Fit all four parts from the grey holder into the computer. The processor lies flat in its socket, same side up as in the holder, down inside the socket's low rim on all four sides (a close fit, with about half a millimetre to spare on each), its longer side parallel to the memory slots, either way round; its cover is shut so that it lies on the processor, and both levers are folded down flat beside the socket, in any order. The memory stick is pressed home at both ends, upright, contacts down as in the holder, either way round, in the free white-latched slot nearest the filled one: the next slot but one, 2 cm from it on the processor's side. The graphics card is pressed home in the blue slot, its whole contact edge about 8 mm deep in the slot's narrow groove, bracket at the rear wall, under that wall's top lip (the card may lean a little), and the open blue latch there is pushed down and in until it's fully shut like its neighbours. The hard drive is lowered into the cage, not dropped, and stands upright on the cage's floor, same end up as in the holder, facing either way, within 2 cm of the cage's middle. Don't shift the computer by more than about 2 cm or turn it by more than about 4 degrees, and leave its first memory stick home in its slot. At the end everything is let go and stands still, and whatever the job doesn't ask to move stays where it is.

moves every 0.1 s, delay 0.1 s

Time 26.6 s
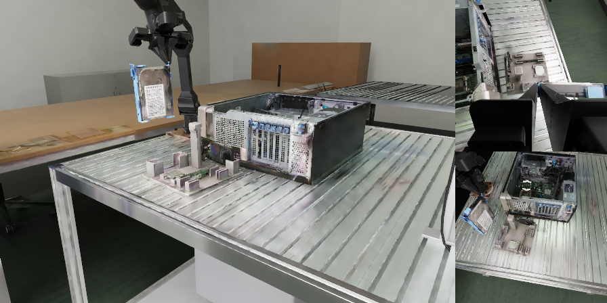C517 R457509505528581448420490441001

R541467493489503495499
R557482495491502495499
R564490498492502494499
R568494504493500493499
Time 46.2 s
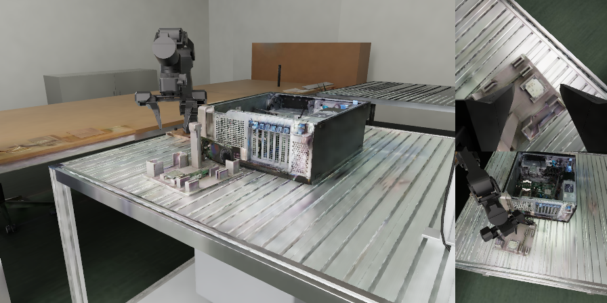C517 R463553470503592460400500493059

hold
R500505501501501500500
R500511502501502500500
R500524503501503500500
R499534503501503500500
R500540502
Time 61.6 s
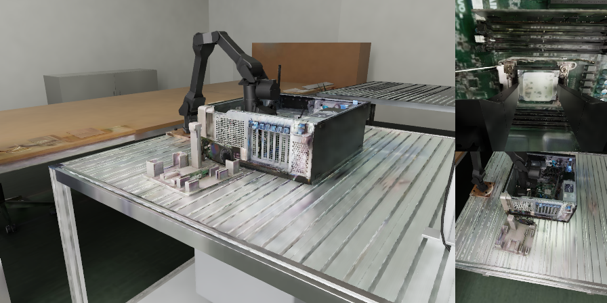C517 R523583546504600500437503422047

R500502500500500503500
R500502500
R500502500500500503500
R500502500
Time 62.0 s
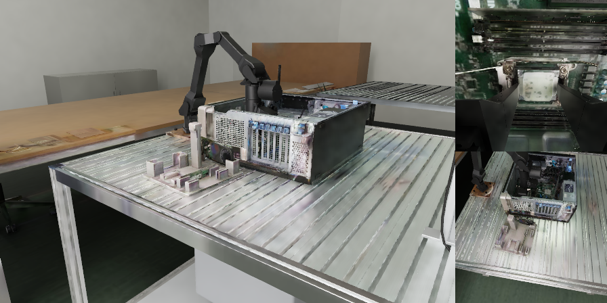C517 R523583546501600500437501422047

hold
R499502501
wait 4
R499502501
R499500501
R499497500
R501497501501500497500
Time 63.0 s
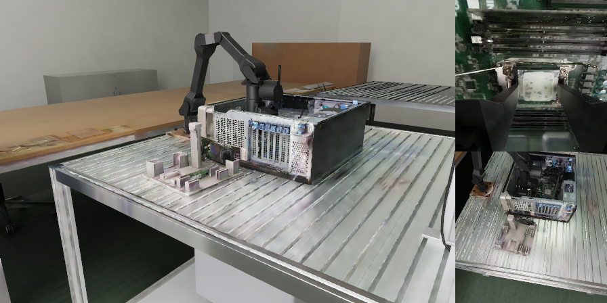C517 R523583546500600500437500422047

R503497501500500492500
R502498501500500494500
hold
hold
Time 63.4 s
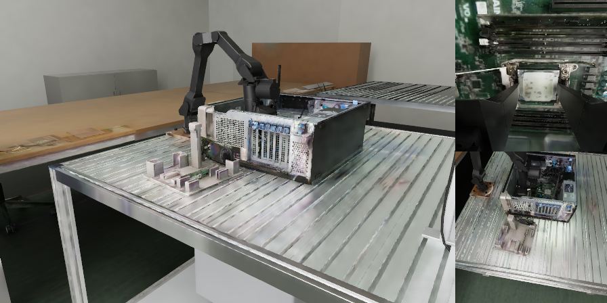C517 R524582547507600501437505423047

hold
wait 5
R500502501
R500503502
R499503501
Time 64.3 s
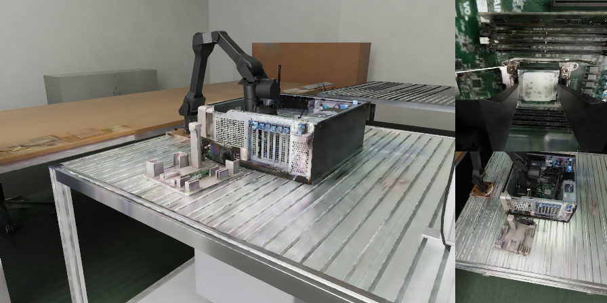C517 R524582547506600501437505422047

R499503501
R498502500
R497501500
R498501500
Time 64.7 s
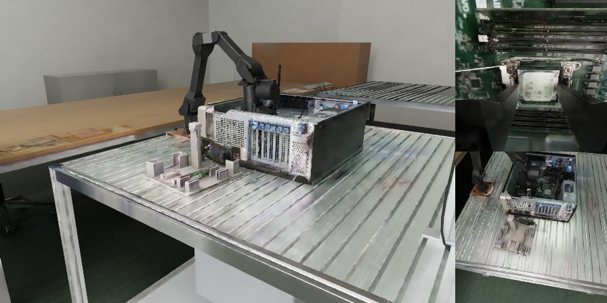C517 R523583547506600501437505422047

R498501500500501501500
R499501500500500503500
R499501500500500504500
R500501499500500503500
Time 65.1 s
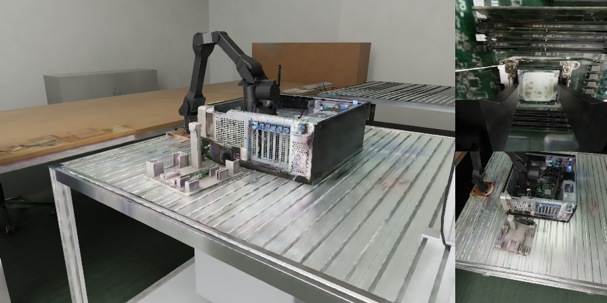C517 R523583547504600501437503422047

R500502500500501503500
R500502500
R500502500500500502500
hold
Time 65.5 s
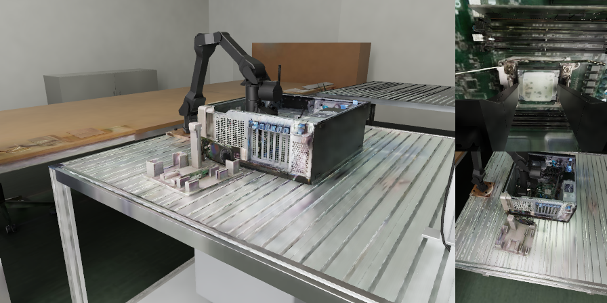C517 R523583547501600500437501423047

hold
hold
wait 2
R500500500500500500514
R499501501500500501508
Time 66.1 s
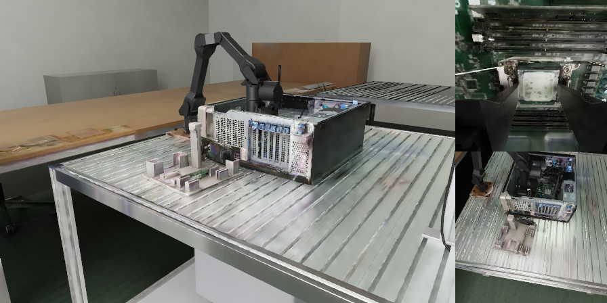C517 R523583547500600500437501423047

hold
hold
hold
hold
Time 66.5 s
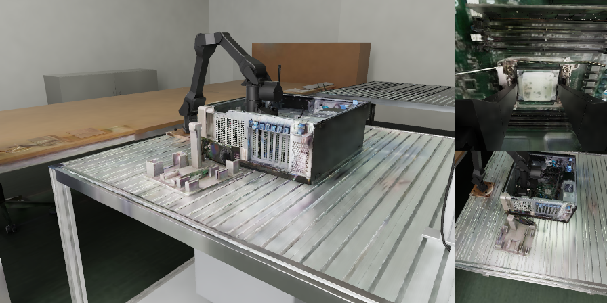C517 R523584547500600500437500422053

hold
R500493500
R500485500
R503471501500501500460
R506460504500501500460
R507466506500501500460
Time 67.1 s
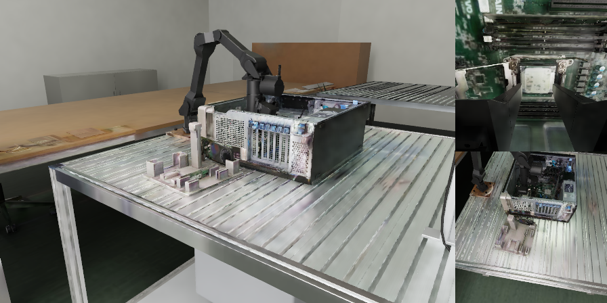C517 R524576547499600501437500422029

R505476505499500500482
R503489502
R501495500
hold
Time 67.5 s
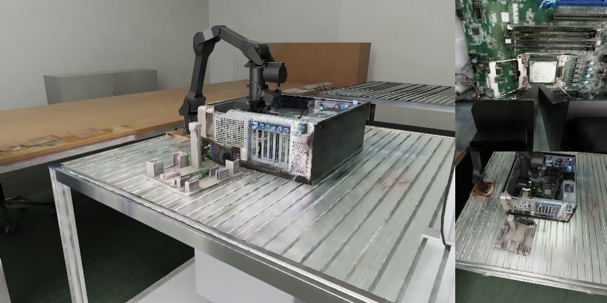C517 R526568549499600501437500422000

hold
R501501494
R503503488
R507507477
R510510469
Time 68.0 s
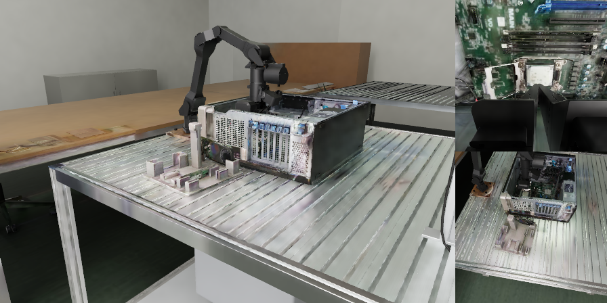C517 R527569546499600501436500423000

R506518476
R502525487
R500524496
R500520498
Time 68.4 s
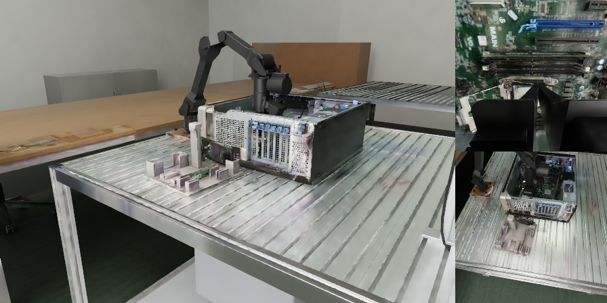C517 R528577538499600501436500423000

R499515499
R500511499
R500506499
hold
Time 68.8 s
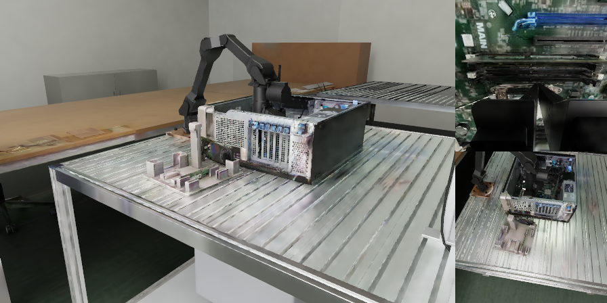C517 R528583538499600501436500423000

hold
hold
R499493499
R498488498
R487479494495501503500
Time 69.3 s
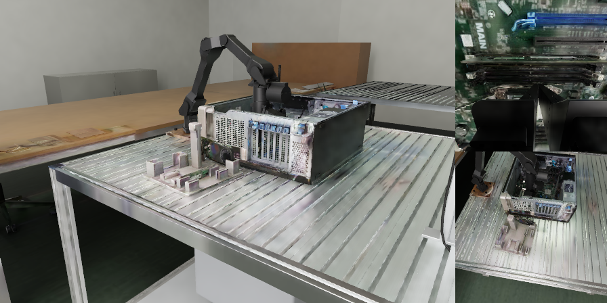C517 R528582537499600501436500423000

R477473490491501507500
R461473485483501514500
R450474483478500518500
R451486491483500513500
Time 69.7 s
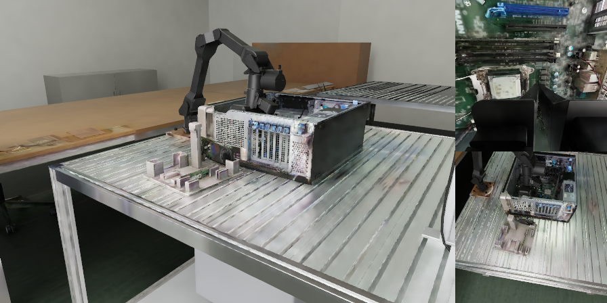C517 R516572533486598485437479425000

R458495500492500507500
R477503512
R492504518500500500500
R507501521502500497500
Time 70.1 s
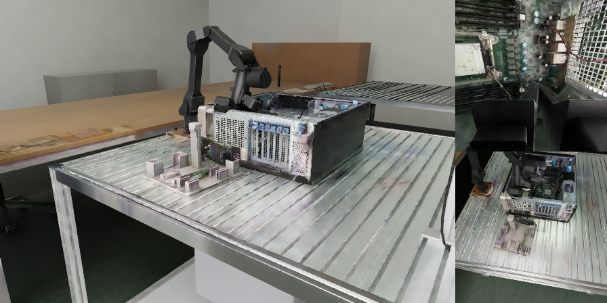C517 R503570535476594474441465427000

R513497521504500496500
R519497522508500493500
R520500524511500491500
R520508524514500489500
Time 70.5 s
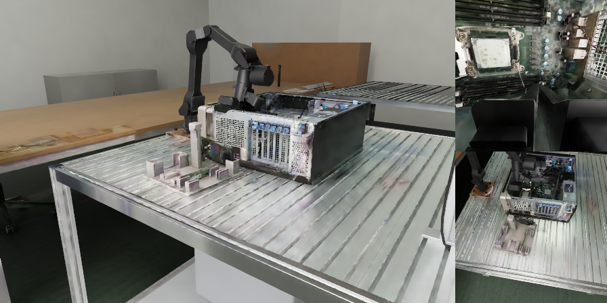C517 R508570543483597481439474425000

R519514523515500487500
R515519519512500490500
R512521515509500493500
R508521510504500497500
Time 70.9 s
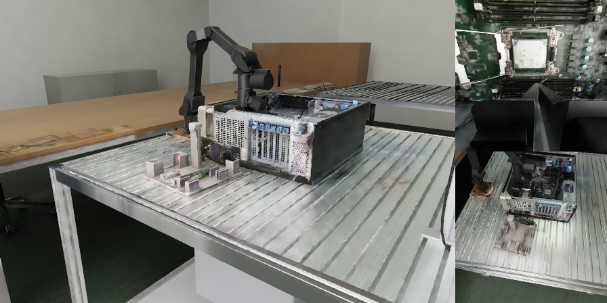C517 R515575551498600499436497423000

R505519506
R503515503
R501512501
R500506500
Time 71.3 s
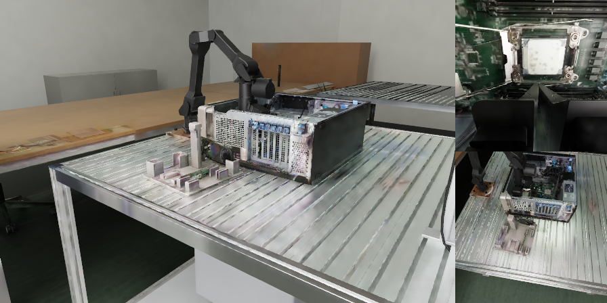C517 R517582554500600501436500423000

R500502500
hold
hold
R500494500
R501489500
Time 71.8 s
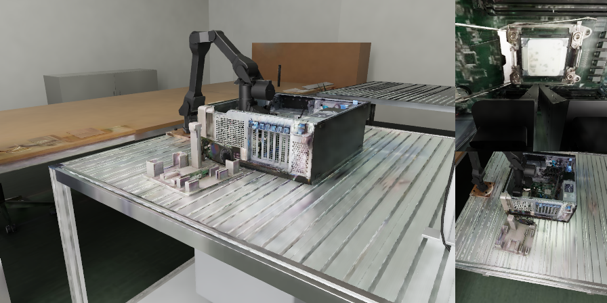C517 R517583554500600501436500423000

R511478503
R520470505
R534468514
R544470521
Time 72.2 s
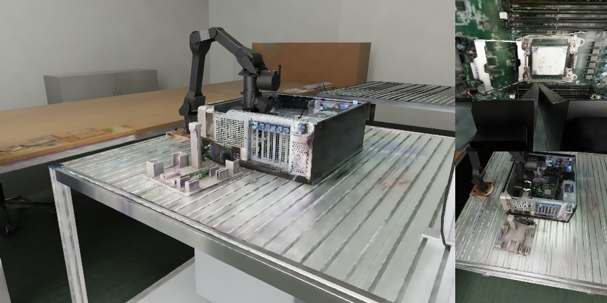C517 R523574555499600501436500423000

R544484527
R537497528
R520513518
R509519507
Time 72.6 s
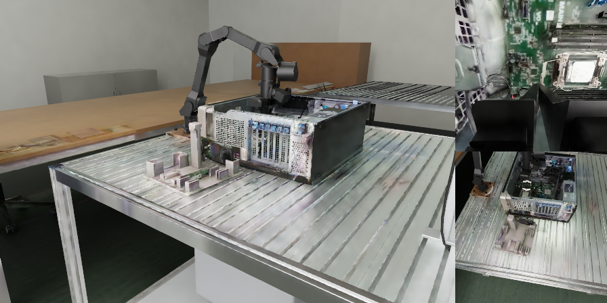C517 R538570565499600501436500423000

R494512492
R488501484
R484490480
R483485480
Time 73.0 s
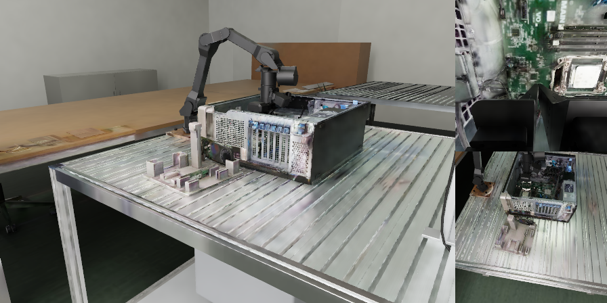C517 R537572562499600501436500423000

R482485478
R481489475
R479498473
R479504473
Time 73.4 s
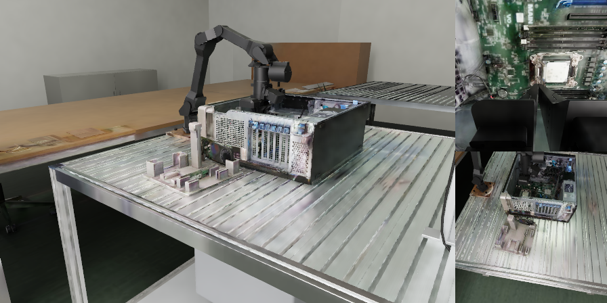C517 R529568553499600501436500423000

R481512477
R483517480
R488520485
R491521488
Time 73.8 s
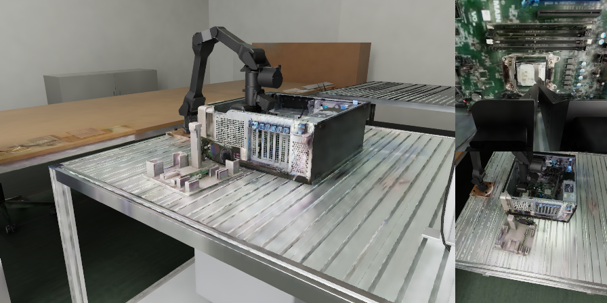C517 R521573544499600501436500423000

R494518492
R496516495
R498512497
R498511498
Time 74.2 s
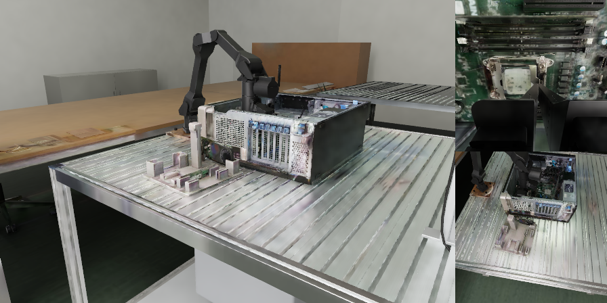C517 R519580541499600501436500424000

R499506499
R499503500
hold
hold
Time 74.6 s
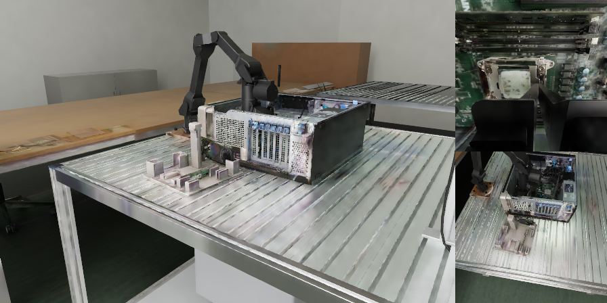C517 R519582541500600501436500423000

R501493499
R501488499
R504472498499500500540
R505460498499501499540
R507446501497503496539
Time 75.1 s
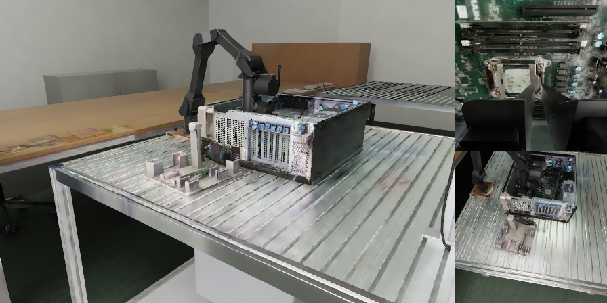C517 R520575540500600501436500423019

R506441506495504495517
R508440502494505493500
R509441495493505491500
R508452472492506488500
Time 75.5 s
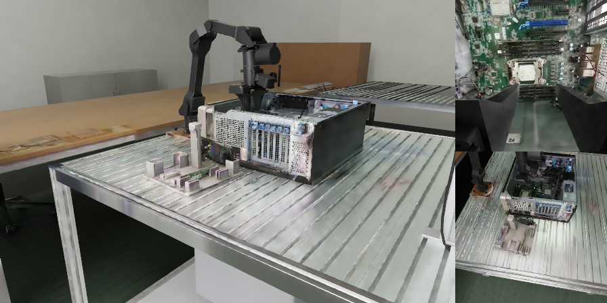C517 R522552541506600494432500427047

R507462453490506485500
R501477439489505485500
R496486435488504487500
R489490435488503489500
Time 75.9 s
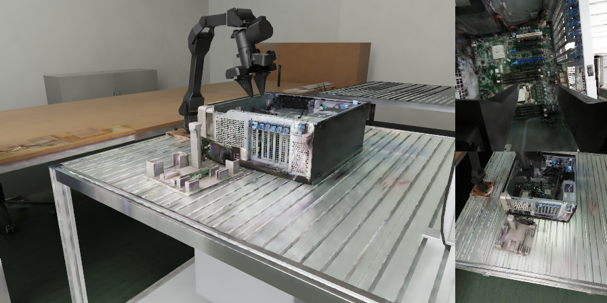C517 R524539522524595479426504433047

R484488436487503490500
R477492439490501491500
R471497441493500493500
R463510450501497494500
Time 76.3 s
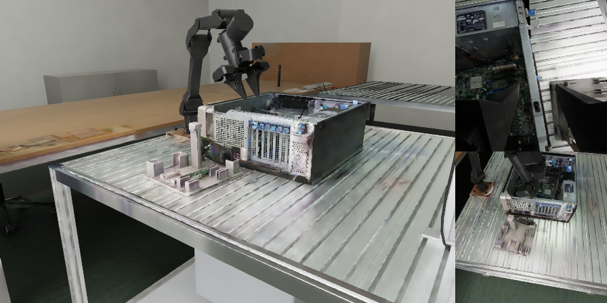C517 R516536496535587465424504435047

R458519458507495494500
R464533473511494496500
R471540484512495498500
R489543496512496503500
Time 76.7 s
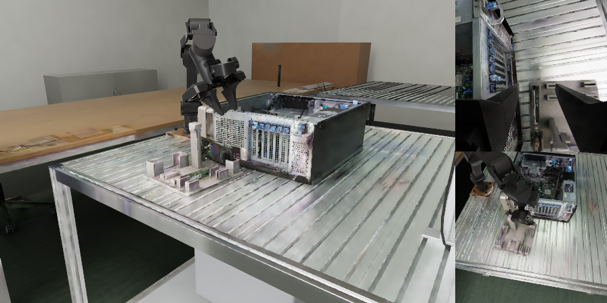C517 R500546482542587475428515432047

R498543503511497506500
R504532505508497506500
R503521503505498504500
R500508501502499502500
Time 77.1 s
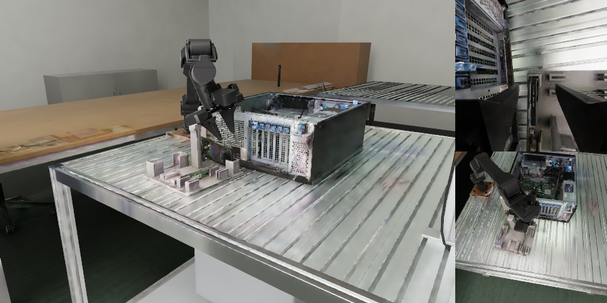C517 R499562483538592490430521432047

hold
hold
hold
R500503500
R500508501501500500500
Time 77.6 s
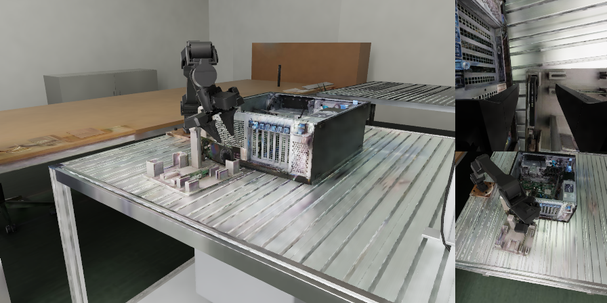C517 R498563483536593491430521431047

R500518504503500500500
R500524506504501499500
R500523506504501499500
R500518504
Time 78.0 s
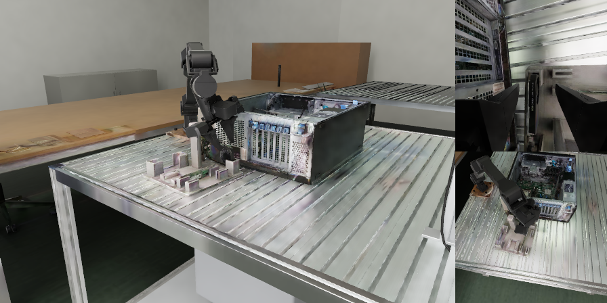C517 R499570485537593494430524432047

R499512503
R500510503
R500505502501500500460
R500501500500500500460
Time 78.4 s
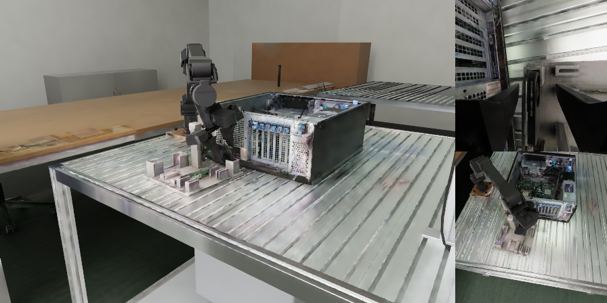C517 R498575486537593495430525433040

R500500499500500500468
R500501500500500501487
R499500500500500500488
R500501501500500500488
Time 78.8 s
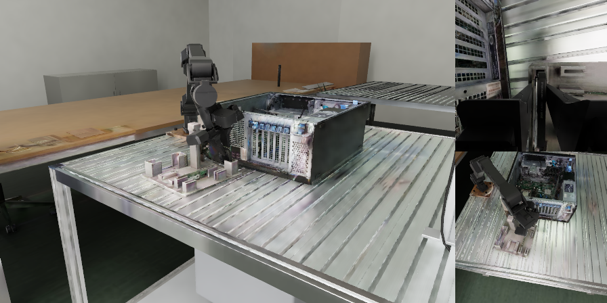C517 R499575486537593495430524432013

R499501500500500500488
hold
hold
hold
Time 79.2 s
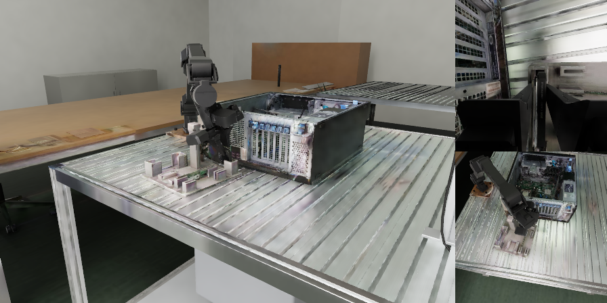C517 R499575486537593495430524432012

hold
R500494499
R501488499
R501475499499500499490
R500464498497501498490
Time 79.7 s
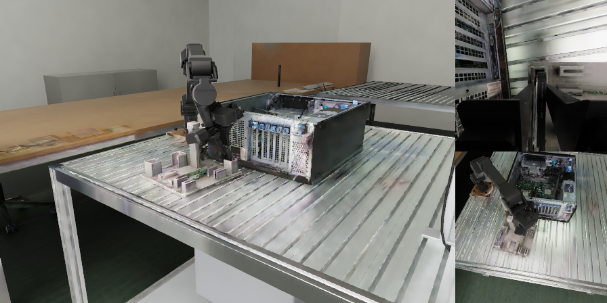C517 R498573485537593495430524433012

R498451502495500498490
R498444504493499498490
R500440514490496501490
R502438523488492504490
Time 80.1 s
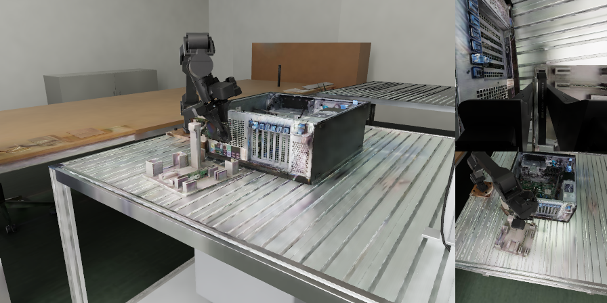C517 R497554487539592490431522431012

R507442533485481506490
R511447539484472507490
R518463540483461506490
R523474539483454504490
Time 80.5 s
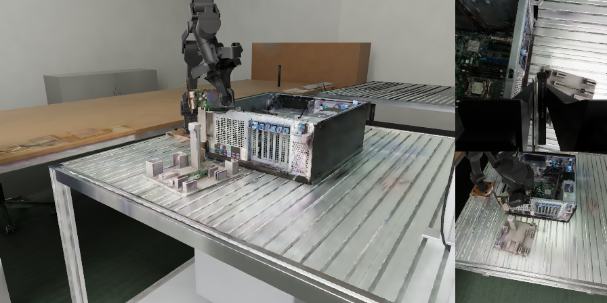C517 R501532500536591482454501411012

R530486538484450503490
R535490538484450502490
R545494538487455500490
R552496538490460499490
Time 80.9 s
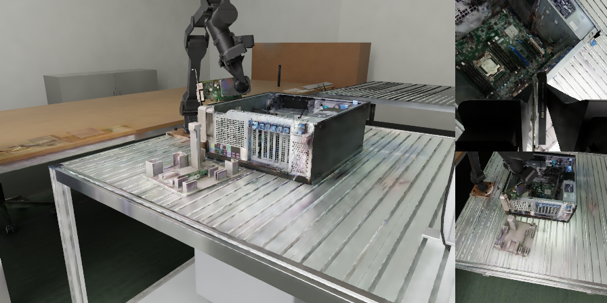C517 R514526514543590490519480404012

R557498539495470499490
R557499538497477499490
R555503538499482499490
R553506539500482500490
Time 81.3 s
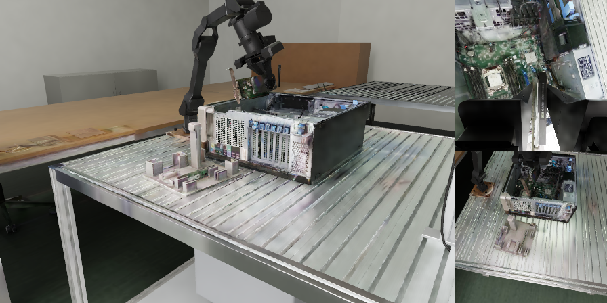C517 R536527529546589503555474421012

R539523526502485503490
R526538512504488505490
R512549496506492508490
R507551489506494508490
